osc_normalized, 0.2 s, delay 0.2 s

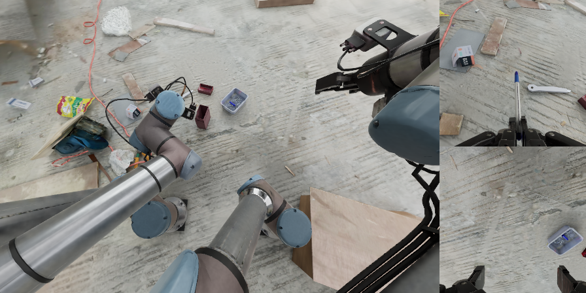R 378 -298 429, 49 -1 -87, -2 100 -2, 87. L 466 254 190, 50 35 -79, 69 -72 12, 8. Camera 79 -3 754, 34 4 -94, 5 -100 -2

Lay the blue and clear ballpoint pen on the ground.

[0.000, 0.000, 0.000, 0.000, 0.000, 0.000, -0.99, -0.003, 0.012, -0.074, 0.038, -0.022, -0.033, 1.00]
